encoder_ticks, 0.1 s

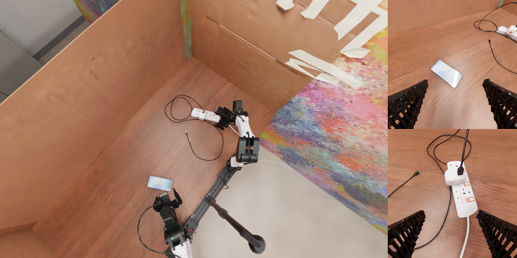R joints -53 91 56 -42 -37 -62, 262 -444 105, 59 18 -79, 22 -97 -6, 93. L joints -29 39 31 -31 0 -3, 225 120 179, 67 -39 -63, -47 -88 4, 97. Camera 137 -11 1314, 17 -23 -96, -79 -61 1
1446,3086,2681,1568,1630,1347,93,1716,2492,2397,1696,2044,2016,97

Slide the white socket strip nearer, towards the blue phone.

1390,3218,2788,1507,1573,1143,92,1684,2523,2446,1677,2031,2030,97
